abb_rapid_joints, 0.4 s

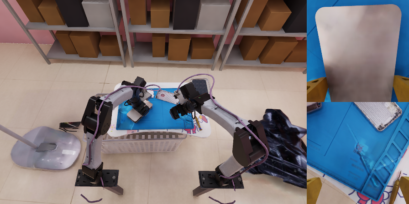R joints 29 92 69 -41 -1 -1, 334 -125 126, 37 22 -90, 51 -86 0, 94. L joints -26 122 91 -51 3 15, 389 115 40, 11 -11 -99, -66 -75 1, 78. Camera -153 7 956, 54 2 -84, 2 -100 -2
T_ROB_R: MoveAbsJ [28.6,92.4,68.6,-40.8,-0.8,-1.5], vmax, fine, tool0;
T_ROB_R: g_MoveTo 94.4;
T_ROB_L: MoveAbsJ [-25.6,121.7,91.5,-51.2,3.2,15.4], vmax, fine, tool0;
T_ROB_L: g_MoveTo 78.3;

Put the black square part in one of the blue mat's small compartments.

T_ROB_L: MoveAbsJ [-25.3,120.3,91.9,-52.6,3.2,15.6], vmax, fine, tool0;
T_ROB_L: g_MoveTo 75.5;
